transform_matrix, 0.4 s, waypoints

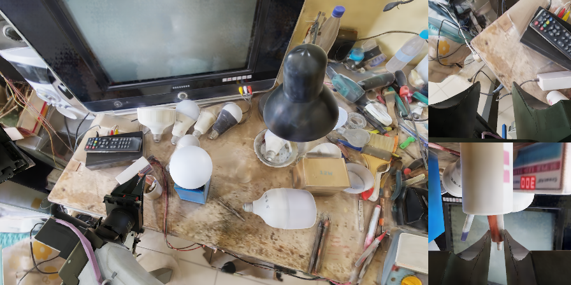R 263 222 103, 80 2 -60, -2 100 1, 14. L 213 410 238, 40 47 -79, 75 -66 -1, 38. Camera 145 10 628, 44 9 -89, 20 -98 0
right matrix: -0.604 -0.017 0.797 0.263 0.001 1.000 0.022 0.222 -0.797 0.014 -0.604 0.103; gripper: 0.014
left matrix: 0.525 0.750 0.402 0.213 0.587 -0.661 0.468 0.410 0.617 -0.010 -0.787 0.238; gripper: 0.038

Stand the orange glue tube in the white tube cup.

right matrix: -0.600 -0.015 0.800 0.262 0.007 1.000 0.024 0.217 -0.800 0.020 -0.600 0.096; gripper: 0.000
left matrix: 0.526 0.750 0.401 0.213 0.587 -0.661 0.467 0.410 0.616 -0.010 -0.788 0.238
